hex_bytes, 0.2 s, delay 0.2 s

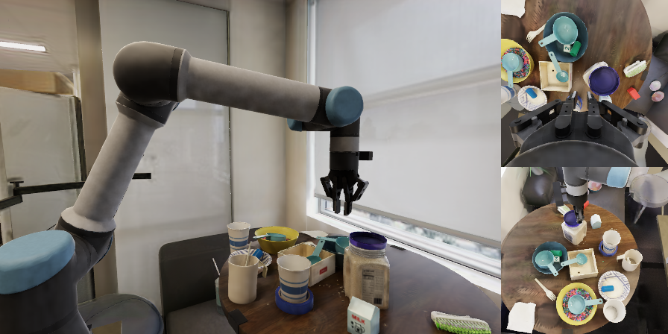R 254 170 666, -1 100 0, 66 1 -75, 21. Camera 409, 0 8 100, 100 1 0

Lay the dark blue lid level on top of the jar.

73272279E80080080000F
